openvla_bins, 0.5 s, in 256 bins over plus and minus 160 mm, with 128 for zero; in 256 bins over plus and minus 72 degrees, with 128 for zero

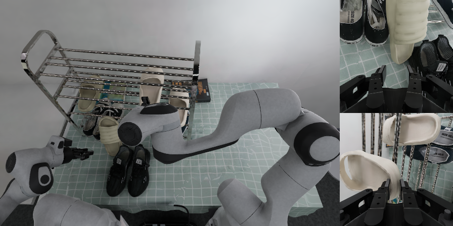R -92 -17 849, 5 -23 97, 2 97 23, 16. L -411 194 988, 45 6 89, 87 17 -45, 36. Camera 1091, -1 -55 -83

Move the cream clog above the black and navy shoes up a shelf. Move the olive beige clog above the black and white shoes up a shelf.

128 128 127 128 128 128 107 140 129 155 128 128 128 108
